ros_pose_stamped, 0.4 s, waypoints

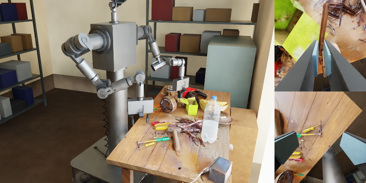R 327 -207 184, 0 0 -100, -76 -65 0, 82. L 357 393 157, 0 -1 -100, -30 -95 1, 9. Base. Camera 995 -1390 879, -47 81 -34, 86 50 0
right_pose: {position: {x: 0.3274, y: -0.2067, z: 0.1839}, orientation: {x: 0.908, y: -0.419, z: 0.002, w: 0.001}}
right_gripper: {position: 0.0820}
left_pose: {position: {x: 0.3572, y: 0.3934, z: 0.1573}, orientation: {x: 0.988, y: -0.152, z: 0.000, w: 0.007}}
left_gripper: {position: 0.0085}
base: {forward: 0.0000, left: 0.0000, turn_left: 0.000}

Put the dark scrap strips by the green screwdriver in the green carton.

right_pose: {position: {x: 0.3273, y: -0.2068, z: 0.1838}, orientation: {x: 0.908, y: -0.419, z: 0.002, w: 0.002}}
left_pose: {position: {x: 0.4245, y: 0.4890, z: 0.1335}, orientation: {x: 0.950, y: -0.313, z: 0.003, w: -0.004}}
left_gripper: {position: 0.0040}
